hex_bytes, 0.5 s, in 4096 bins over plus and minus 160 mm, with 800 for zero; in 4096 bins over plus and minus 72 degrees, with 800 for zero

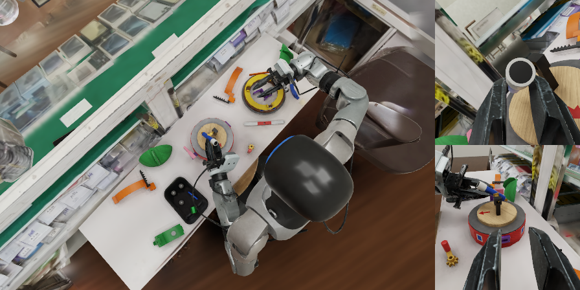R 125 760 359, -86 16 -49, -49 0 87, 21. L -23 815 214, -23 1 97, 80 57 18, 16. Camera 919, 0 97 24, 100 0 0

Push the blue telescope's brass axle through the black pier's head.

800800800800800800BD5800816805800800800FFF
